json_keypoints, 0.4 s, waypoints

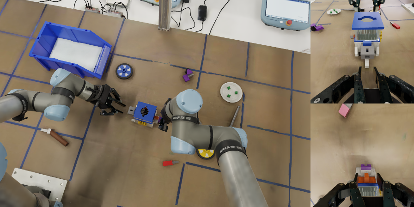R 471 -105 97, 1 26 -97, -100 5 0, 49. L 486 92 54, -5 -72 -70, -100 7 0, 32. Camera 256 -122 972, 30 7 -95, 22 -98 0
{"right": {"points": [470.2, -136.2, 213.4, 506.1, -107.0, 97.4, 436.8, -103.4, 97.6]}, "left": {"points": [491.4, 177.5, 137.7, 459.6, 93.5, 54.0, 511.9, 90.0, 54.1]}}

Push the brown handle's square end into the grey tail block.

{"right": {"points": [470.4, -139.1, 223.5, 506.8, -109.9, 107.6, 437.0, -106.2, 107.7]}, "left": {"points": [491.5, 177.6, 138.0, 459.9, 93.5, 54.2, 511.8, 90.1, 54.3]}}
